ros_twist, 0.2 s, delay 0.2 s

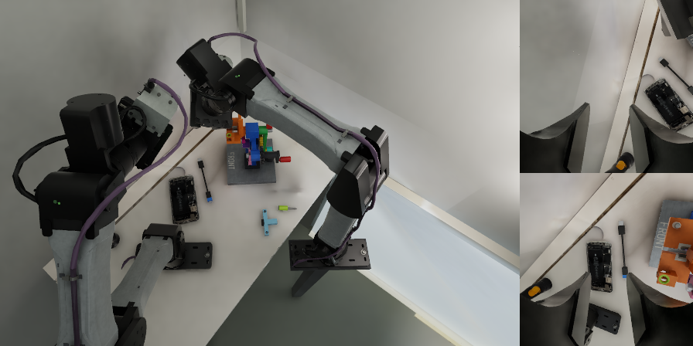R 259 107 239, 49 36 -79, 15 -93 -33, 37. L 165 213 330, 86 -7 -51, -35 -80 -49, 42. Camera -192 -8 837, 47 -2 -88, -2 -100 1

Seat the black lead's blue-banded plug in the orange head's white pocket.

right_twist: {linear: {x: 0.002, y: 0.040, z: -0.147}, angular: {x: -0.28, y: -0.03, z: 0.10}}
right_gripper: {position: 0.038}
left_twist: {linear: {x: -0.002, y: -0.003, z: 0.001}, angular: {x: 0.00, y: 0.01, z: -0.02}}
left_gripper: {position: 0.041}
